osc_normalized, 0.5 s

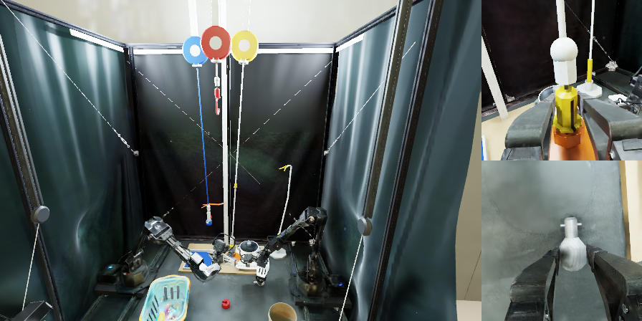R 47 -215 25, 6 19 -98, 98 -19 2, 29. L 44 -60 237, 89 -46 3, -46 -89 -2, 20. Camera -999 -168 1026, 96 6 -28, 6 -100 1

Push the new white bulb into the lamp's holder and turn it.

[-0.002, 0.004, 0.309, 0.011, 0.000, 0.000, 1.00, -0.004, 0.003, 0.580, -0.005, 0.006, -0.129, 1.00]
